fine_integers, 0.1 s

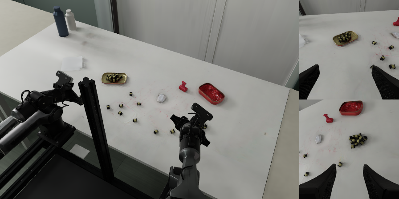R 198 -234 142, 67 21 -71, -7 -94 -34, 51. L 165 284 123, 87 -5 -49, -9 -99 -6, 100. Camera -400 -388 925, 60 33 -72, 49 -87 0
19831,-23447,14222,-26499,2656,-10041,5058,16472,28391,12292,-27000,1750,-15896,9980

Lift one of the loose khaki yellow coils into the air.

22421,-18856,11024,-27883,5662,-5520,3418,16472,28391,12292,-27000,1750,-15896,9980
